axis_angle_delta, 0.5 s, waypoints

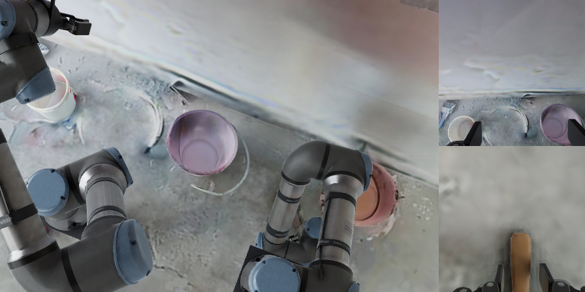R 242 -417 27, 0 0 -100, -66 75 0, 41. L 376 354 1033, 51 0 -86, -2 -100 -1, 88. Camera -74 -190 2173, 24 9 -97, 36 -93 0

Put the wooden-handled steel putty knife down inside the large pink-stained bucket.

right position: 0.0 0.0 -0.8; rotation: 0.13 0.92 0.38 0.1; gripper: 4.0
